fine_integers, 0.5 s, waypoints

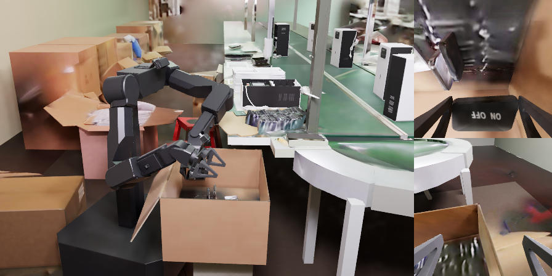R 488 -346 25, 94 2 -34, 2 -100 1, 99. L 287 -81 -163, -9 27 -96, -96 -26 2, 83. Camera 902 -1604 631, -32 88 -34, 94 34 0
48809,-34619,2473,-25661,-326,-18053,9919,28682,-8081,-16255,-23483,17946,3592,8282

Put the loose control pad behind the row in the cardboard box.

48806,-34592,2464,-25668,-327,-18041,9919,29295,-7856,-21480,-23753,17683,3599,6890
